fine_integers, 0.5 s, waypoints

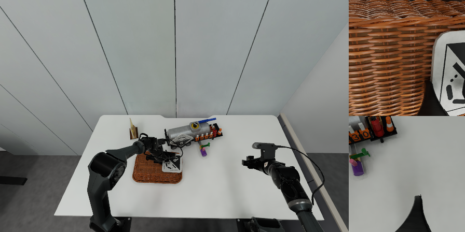R 252 -331 256, 62 -5 -78, -7 -100 0, 60. L 313 98 85, -1 -25 -97, -1 -97 25, 36. Camera -60 24 955, 63 2 -77, 1 -100 -2
25238,-33124,25583,29413,-1039,10243,5987,31324,9752,8516,28841,-220,-188,3614

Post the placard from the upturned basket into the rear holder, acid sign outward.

25230,-33120,25592,29413,-1040,10254,5963,31652,8581,8805,28865,-286,-75,3628
